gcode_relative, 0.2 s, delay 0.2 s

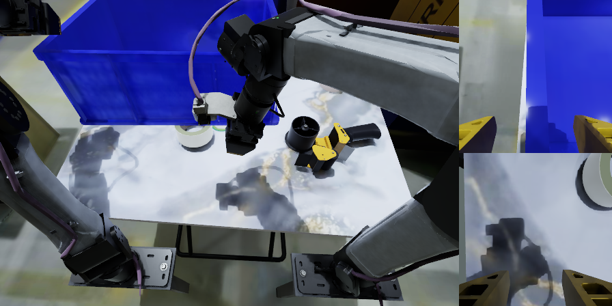R 234 9 158, -2 33 -94, 100 3 -1, 39. L 421 432 282, 62 1 -79, 4 -100 2, 58. Camera -61 -1 562, 54 3 -84, 4 -100 -1

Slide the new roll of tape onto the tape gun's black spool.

T1 G91 G1 X0.0 Y0.0 Z0.0 A0.0 B0.0 C0.0 S37.9
T2 G91 G1 X0.8 Y-0.2 Z-3.5 A0.1 B-0.3 C-0.1 S53.2
